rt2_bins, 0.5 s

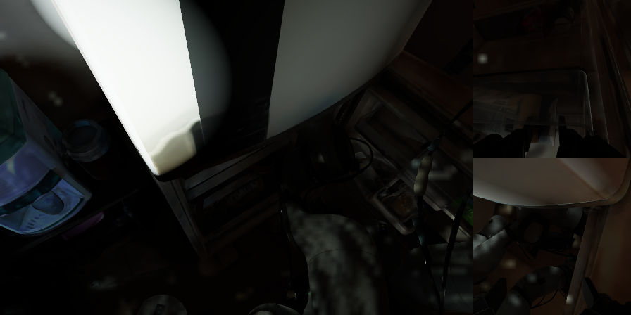R 276 -456 499, -14 64 -75, 42 -65 -63, 89. L 314 -409 120, -8 -59 -81, 99 4 -13, 34. Camera 16 62 906, 46 -16 -87, -33 -95 0

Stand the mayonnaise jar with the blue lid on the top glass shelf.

0 128 128 128 128 128 128 0 128 128 128 127 128 128 254
